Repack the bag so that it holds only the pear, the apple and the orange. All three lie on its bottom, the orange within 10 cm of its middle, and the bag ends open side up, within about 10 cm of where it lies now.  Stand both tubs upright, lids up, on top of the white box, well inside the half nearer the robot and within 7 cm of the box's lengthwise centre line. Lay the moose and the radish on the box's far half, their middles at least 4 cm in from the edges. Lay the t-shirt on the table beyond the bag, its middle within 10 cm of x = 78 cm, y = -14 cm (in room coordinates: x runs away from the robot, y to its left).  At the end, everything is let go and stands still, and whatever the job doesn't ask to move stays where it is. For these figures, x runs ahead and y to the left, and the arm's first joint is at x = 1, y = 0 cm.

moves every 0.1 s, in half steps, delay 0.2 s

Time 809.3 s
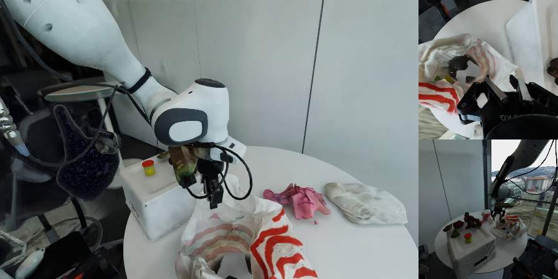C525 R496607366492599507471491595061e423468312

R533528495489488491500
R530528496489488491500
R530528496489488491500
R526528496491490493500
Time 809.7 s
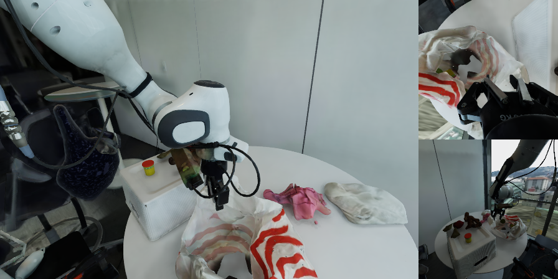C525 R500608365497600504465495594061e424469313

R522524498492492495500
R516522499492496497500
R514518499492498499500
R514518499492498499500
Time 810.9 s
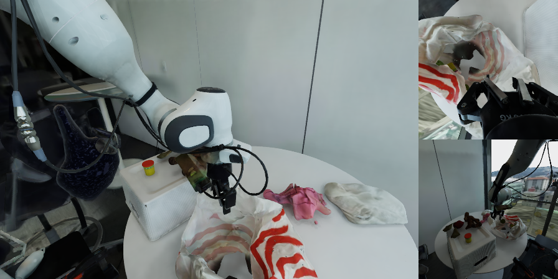C525 R504612364501600499460501592061e425472318

R494496500
R494496500
R494496500
R496494500
R496494500
R496496500
R498496500
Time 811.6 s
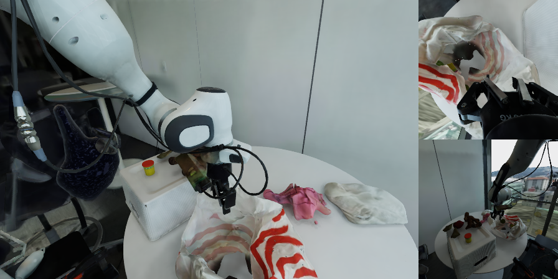C525 R504612364501600499460501592061e425472318

hold
hold
hold
R498502496
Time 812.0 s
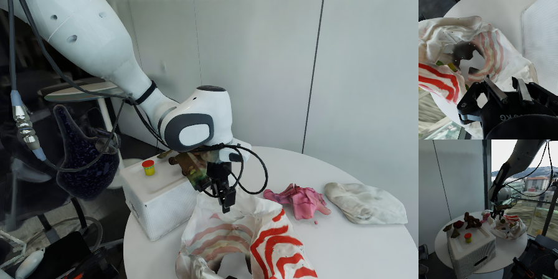C525 R503612365500600500460500592061e425471318

R498502496
R498502496
R514506471495496508500
R532508448489492515500
R550510428486486521500
R568514421484484521500
R574520422482482523500
R574528426482480523500
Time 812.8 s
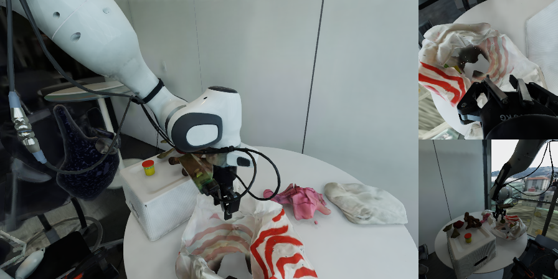C525 R505612357492600496457500590061e428472317

R574538432480480522500
R573546436480478522500
R573550436480478522500
R573560440480478524500
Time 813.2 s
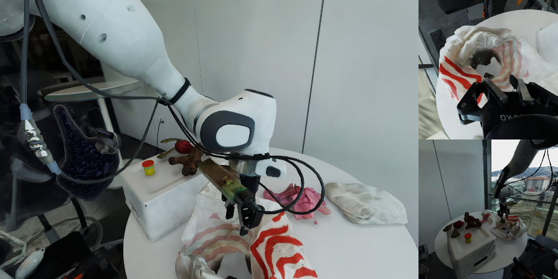C525 R513613343480597487450501587061e436477319

R571568443480478524500
R570574447480478524500
R568582451482478527500
R568586453482478527500
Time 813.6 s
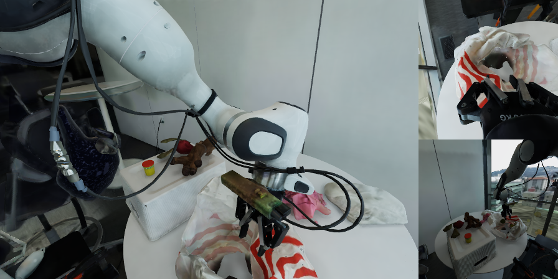C525 R521618332470593476442502582061e445486323

R566588455482478527500
R551594458486482521500
R535594467489484515500
R520584476493488511500
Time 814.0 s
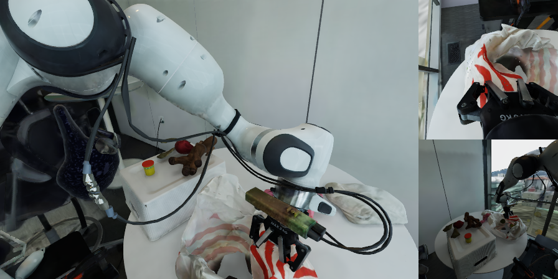C525 R528626322461586466435501576061e456499326

R507572487495490508500
R500560494498494506500
R498550498500494502500
R498546500e514522495
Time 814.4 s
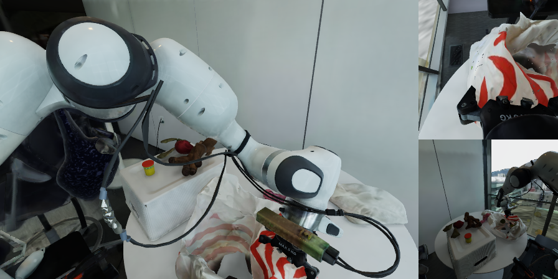C525 R529636316458582460432501574061e461509327

R498544500e512518495
R502542502
R502542500
R500544500
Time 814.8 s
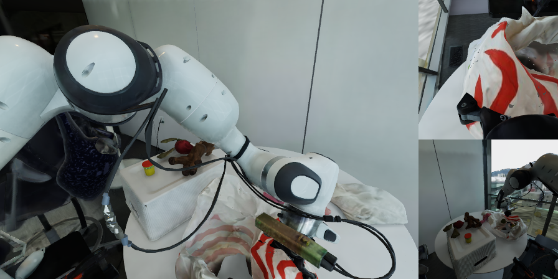C525 R528639315457580459432500573061e462511327

R498546498
R496546498
R498542500
R502536502
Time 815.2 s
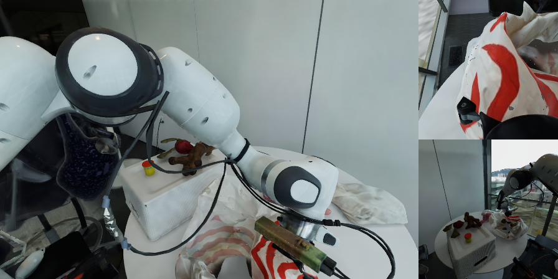C525 R527641314457580459432500573061e463512327

R504532504
R506530504
R506530506
R506530506
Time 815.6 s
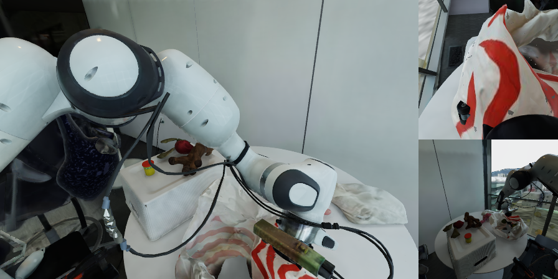C525 R527642313457580459432500573061e463512327

R504526504502498498460
R502518502502498498460
R502510502502500500460
R502502502502500500460
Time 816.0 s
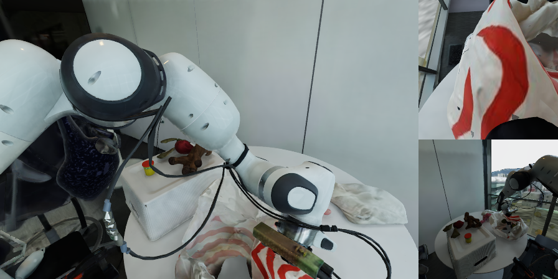C525 R527645314458581459431501572052e463513327

R502500502502500500460
R502500502502500500460
R502500502502500500460
hold
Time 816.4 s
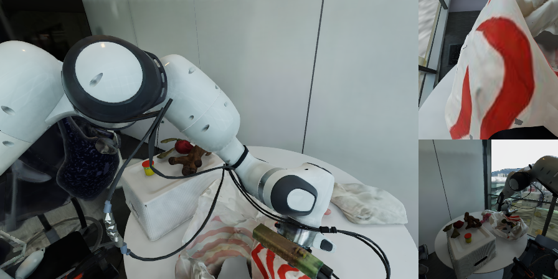C525 R527646314459581459431501572044e463513327

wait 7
R500474504
R502446506
R501420510
R499396514
R494370524
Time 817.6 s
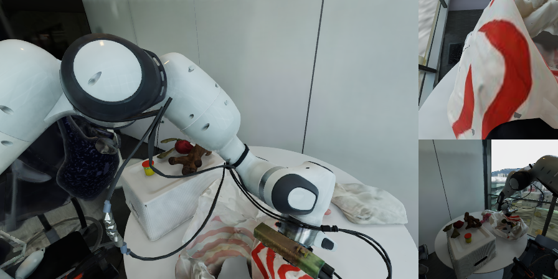C525 R528645315459582461431500572044e463512326

R489354531494500506490
R491346543492500505490
R494348554492498505490
R491388537490500503490
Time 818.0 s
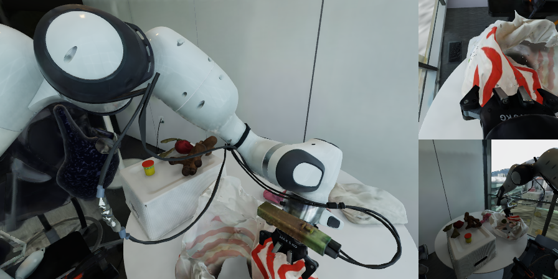C525 R531630320460584463431498572044e461505325

R487428515488502503490
R484462495486502503490
R481480484486502505490
R483482485486502503490
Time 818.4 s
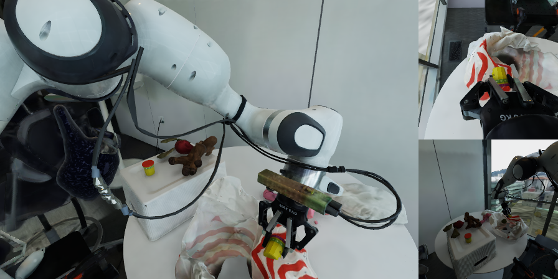C525 R532616328460585464430497571044e457500324

R483484487486502503490
R487486491488502501490
R492490497492502501490
R496496500
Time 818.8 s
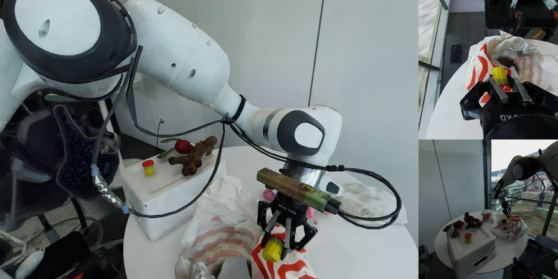C525 R531614326459583462430499572044e457499325

hold
R502502498
R504502498
hold
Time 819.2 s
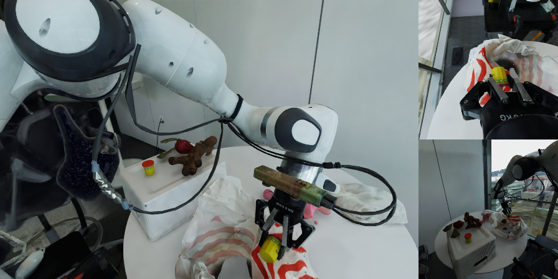C525 R530613326458581460431501572044e456499326

hold
hold
hold
hold
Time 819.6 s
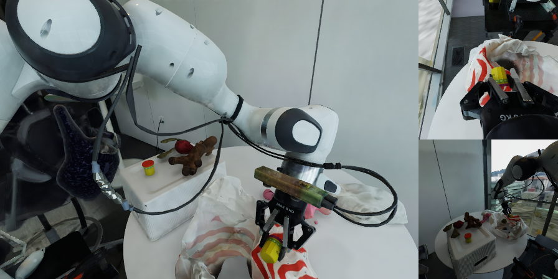C525 R530614325458581459431501572044e456500326

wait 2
R478490518512496497490
R457480537523492494490
R440472549531488490490
R419464562539486487490
R404460567543486487490
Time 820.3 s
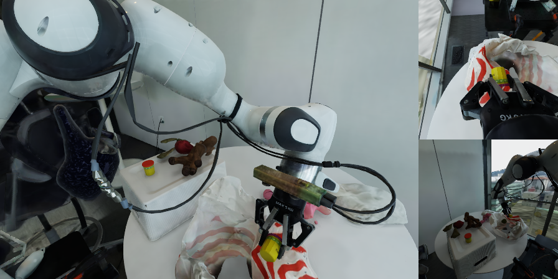C525 R529613327460583460430500571044e455497325

R401460564545486488490
R397462562545486488490
R395462560547486488490
R399464558545486490490
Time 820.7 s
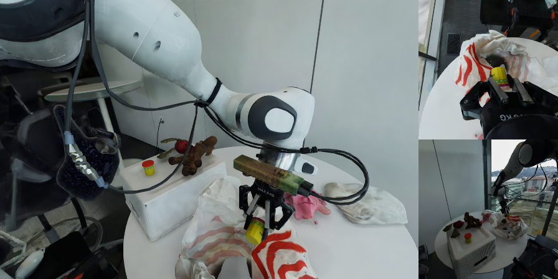C525 R521608336468590471425494566044e446485322

R397464558545486488490
R399464558545486488490
R403464557543486487490
R401462556545486488490
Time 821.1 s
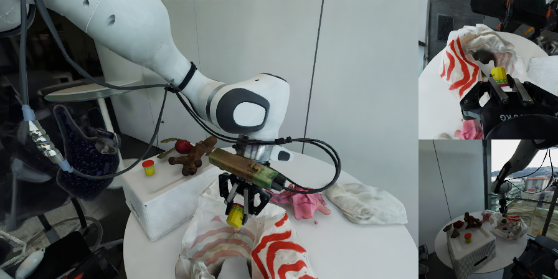C525 R511603345474595485420487559044e436474314

R403462558545486486490
R405462555543488485490
R405462555543486485490
R405460555543486485490
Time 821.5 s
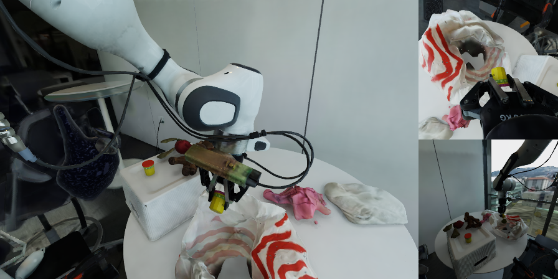C525 R500598354479598500416482551044e427467305

R410462551541486485490
R410462549541486483490
R410460549541486483490
R414462545541488483490
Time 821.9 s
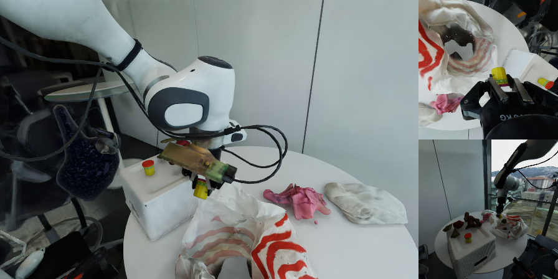C525 R489593364483597516412478541044e420462296

R414466547541488483490
R414470547541488483490
R420476542537488483490
R422484542537488483490
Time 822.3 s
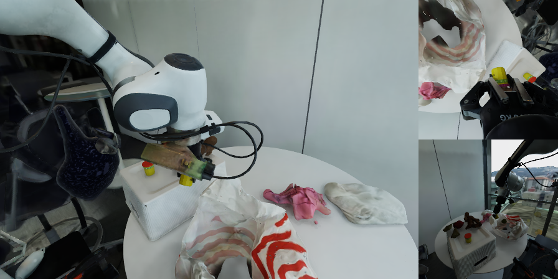C525 R478588373487593533408476531044e414460289

R426490544538488481490
R435496539533488483490
R439506539532488480490
R443514540534488481490
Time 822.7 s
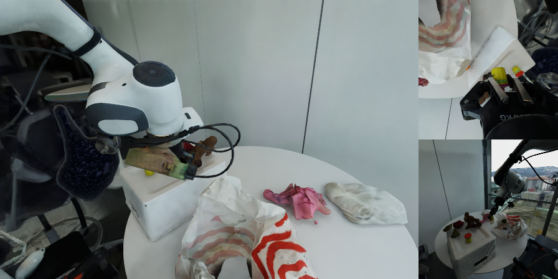C525 R467585384489586550405476520044e411459285

R451520536530490480490
R455532537528492480490
R460540543526492480490
R464542547524490480490
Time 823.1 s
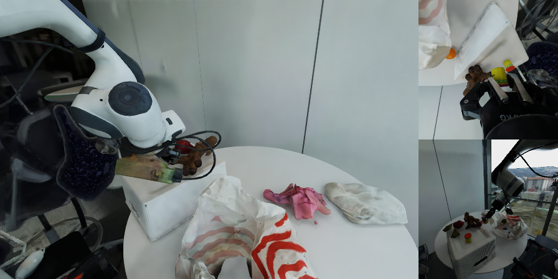C525 R456585394489575566403478509044e410459288

R464554551524490482490
R466562547524490482490
R471562538519492483490
R485570517509496489490
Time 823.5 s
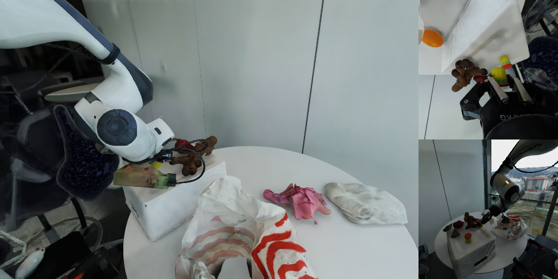C525 R449588403491564577401484501044e411461296

R494570502501498490490
R498564494496500494490
R501556488496502494490
R501550486496502496490
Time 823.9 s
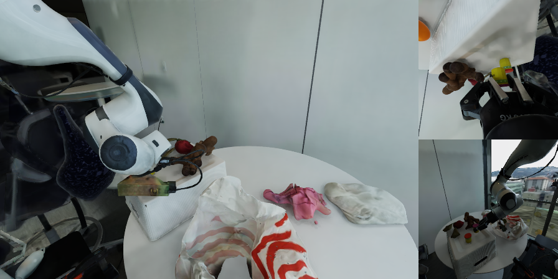C525 R446596408490558581401487497044e412463306

R501542484496502496490
R503538482496502496490
R503536482496502494490
R506536480496502494490
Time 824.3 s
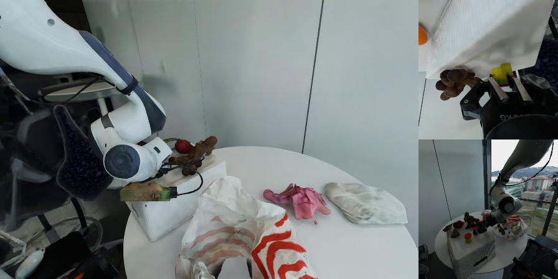C525 R445601409490558581401487496044e413465311

R506534480496504496490
R506530480496504496490
R506522478496504496490
R506518478496504496522
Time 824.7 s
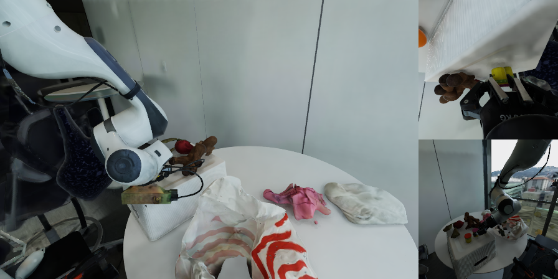C525 R445604409490558581401488496044e413467314

R504514478496502496522
R504514478496502496522
R504514478496502496515
R504514478496504496505
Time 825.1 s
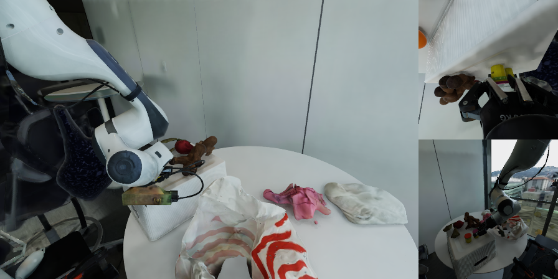C525 R445605409490558581401488496056e413467315

R502512478
R501508482
R501502488
R502498494
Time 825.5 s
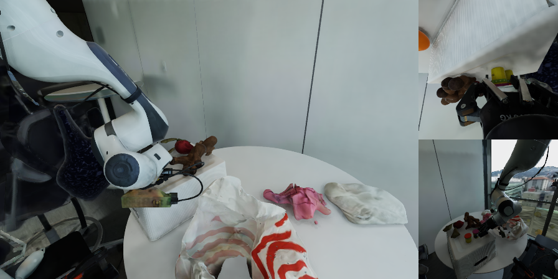C525 R446607408492559581401489497065e413467315

R502496498
R500494500
R500494500
R500494502
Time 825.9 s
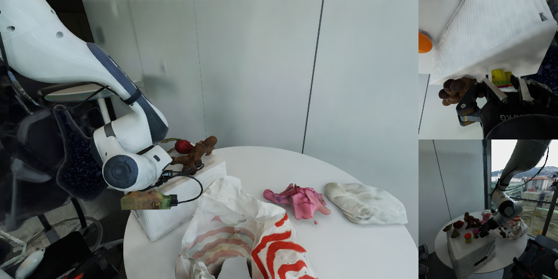C525 R446607406492560580401490498065e413467315

R498494502
R498494502
R498496502
hold
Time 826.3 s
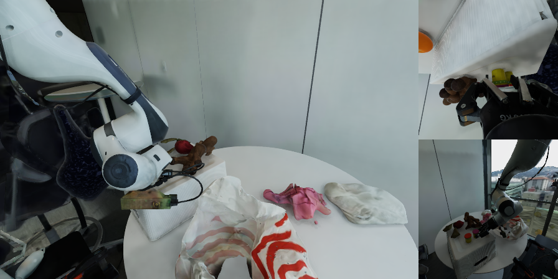C525 R446607406493560580401490498065e413467315

hold
R496502500
R496502500
R496502500
R496502500
R496502500
R496502500
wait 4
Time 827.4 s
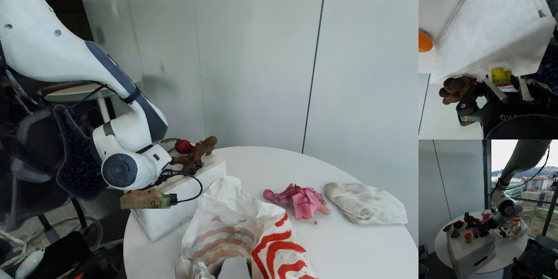C525 R446607406492560580401490498065e413466314

R501458484
R505414468
R518384445498494500500
R532368426496490500500
R553392418492484499500
R565424417488482497500
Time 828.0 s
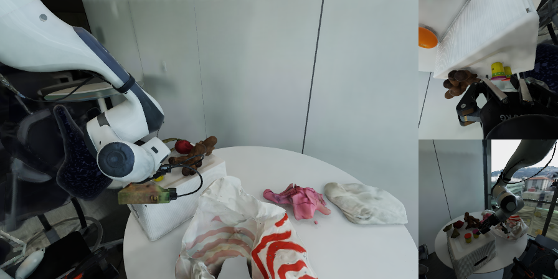C525 R447599403492562578400492497065e412463305

R569456417484480497500
R547482442486484499500
R546494446484484499500
R550498446480480500500
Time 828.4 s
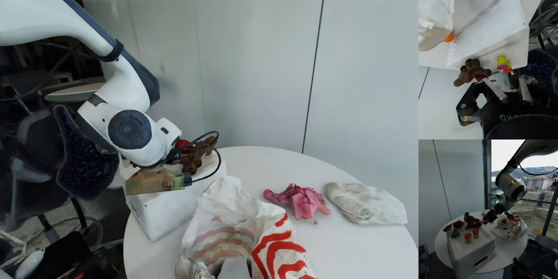C525 R457587392487567574401495488065e412460288

R563498441478476500500
R551494458484484503500
R563494467484482501500
R570496471480478500500
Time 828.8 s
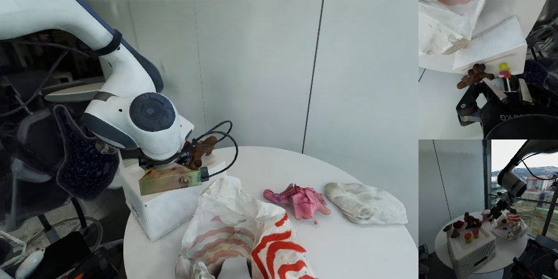C525 R465586384483574565402497478065e413459285

R574498476478476500500
R589506487472474500500
R596514500468472499500
R592520505468474499500
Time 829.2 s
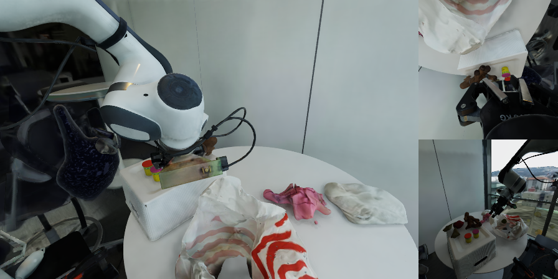C525 R474583380480579558405499468065e414460286

R595528522468474497500
R594532530466476497500
R597532538464474497500
R574530526470482502500
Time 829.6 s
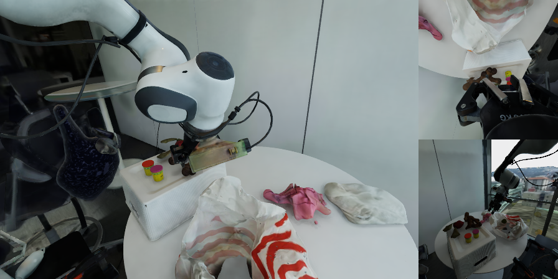C525 R485582383476585548410500456065e418462295

R576534528470482500500
R578538528468482499500
R587536535466478497500
R572534526472484500500
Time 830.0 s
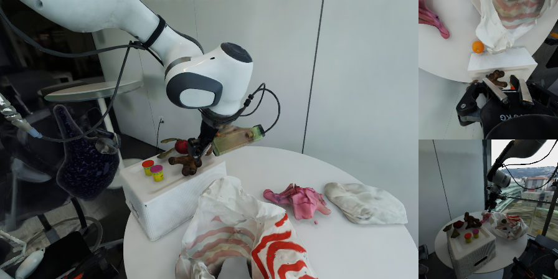C525 R495583390475590537415498447065e424467308

R572546530470482500509
R572556530468480499509
R576560532466480497507
R566556525470484498500
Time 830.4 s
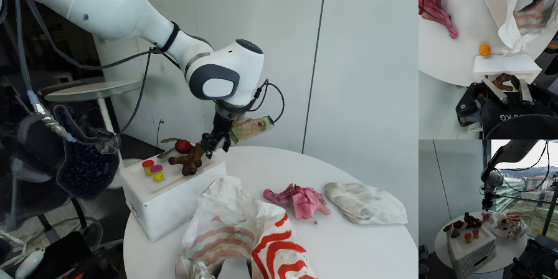C525 R504585397475593526421496439071e429474319

R559558519472486500513
R551556512474488500513
R546552508474490500510
R540548503476492500500
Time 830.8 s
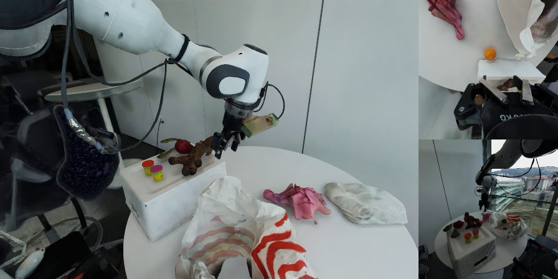C525 R511590403476596516427493432082e434483329

R534544499478494500500
R530538496480496502500
R527534492482496503500
R525532490482498503500
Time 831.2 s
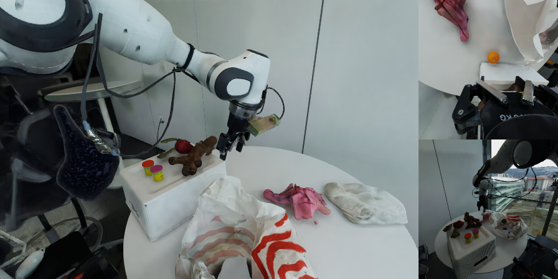C525 R515595406477597510431491428087e438490334

R523532490482498503500
R521532490482498501500
R517530487484500503500
R513526483484500503500
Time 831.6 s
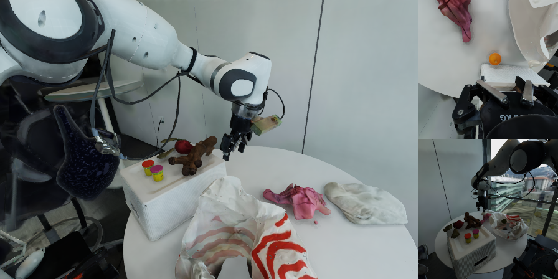C525 R518596408478597507433490427087e440494336

R510524481486502503500
R510520479486502503500
R508520477486504503500
R506520476488504503500
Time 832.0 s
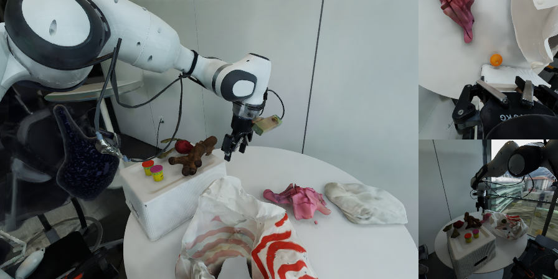C525 R519598409478597505434489426087e441497337

R505518482490502503500
R505514488494502502500
R502506496
hold
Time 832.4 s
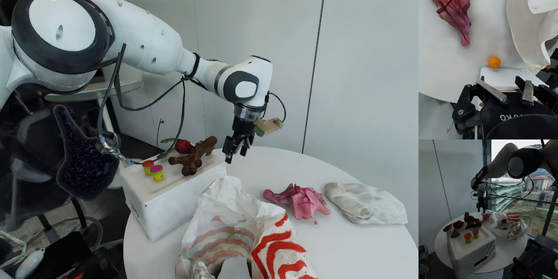C525 R519600406477597501433485427087e442498338

R498496502
R496496502
R498496500
hold
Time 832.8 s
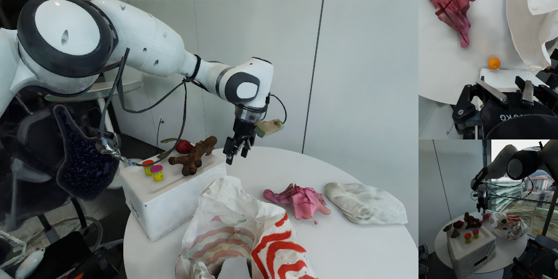C525 R520600406477597500433484428087e443499338

R496498498
hold
hold
hold
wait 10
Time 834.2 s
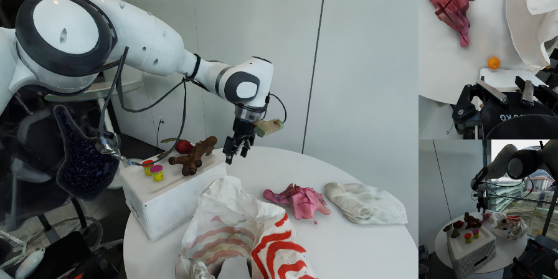C525 R519600406477597500433484428087e443499338

hold
R504502500
R504502500
R498530500
R490560499
R486584499
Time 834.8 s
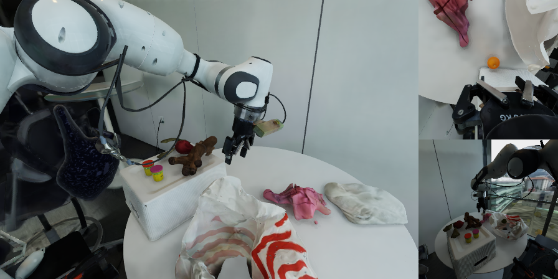C525 R519600406477597500433484428087e442498338

R482602503
R482608503
R484608505
R485606507
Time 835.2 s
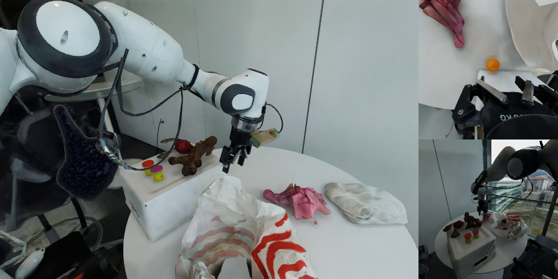C525 R516610404477597498432483428087e442500339

R485606511
R491586513
R491584513
R493578513506500500500
